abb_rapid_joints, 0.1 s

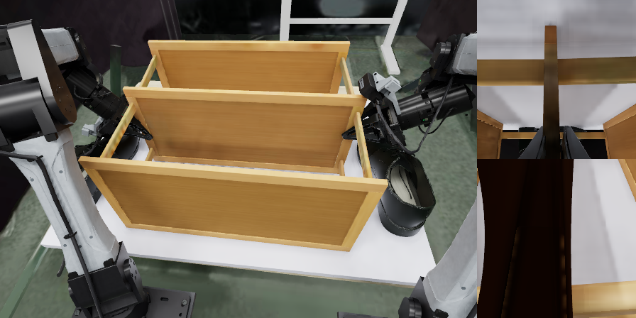R joints -10 115 85 -75 -57 -108, 347 -147 135, 0 85 -53, 100 0 -1, 11. L joints 26 123 98 -84 33 -59, 349 299 95, 0 -61 -79, 100 2 -1, 13. Camera -83 -5 561, 62 13 -77, 13 -99 -6
T_ROB_R: MoveAbsJ [-9.8,114.8,84.5,-75.3,-56.9,-107.5], vmax, fine, tool0;
T_ROB_R: g_MoveTo 11.2;
T_ROB_L: MoveAbsJ [26.2,123.2,98.3,-84.0,33.5,-59.5], vmax, fine, tool0;
T_ROB_L: g_MoveTo 12.6;

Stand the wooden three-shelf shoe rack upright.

T_ROB_R: MoveAbsJ [-9.7,114.5,84.7,-74.8,-57.6,-107.9], vmax, fine, tool0;
T_ROB_R: g_MoveTo 0.0;
T_ROB_L: MoveAbsJ [25.7,122.2,98.0,-84.0,34.9,-58.1], vmax, fine, tool0;
T_ROB_L: g_MoveTo 0.0;
